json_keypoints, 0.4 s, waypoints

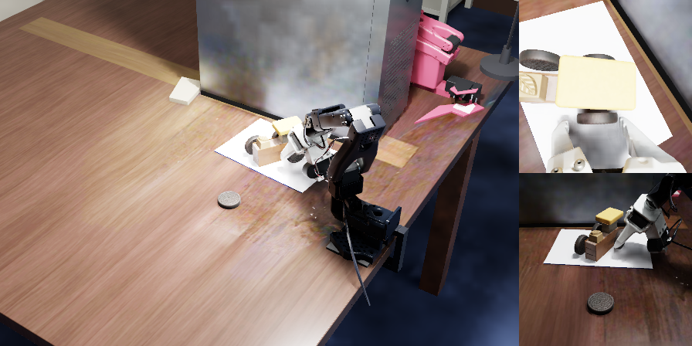R 181 -123 33, 40 -38 -83, -47 -87 17, 48. Camera -382 822 833, 45 -65 -62, -82 -57 0
{"arm": {"points": [132.5, -77.2, 133.4, 196.8, -93.0, 27.7, 164.7, -152.3, 39.1]}}

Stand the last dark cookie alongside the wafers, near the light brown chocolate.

{"arm": {"points": [117.8, -41.9, 184.9, 203.4, -55.0, 94.8, 162.8, -111.4, 91.3]}}
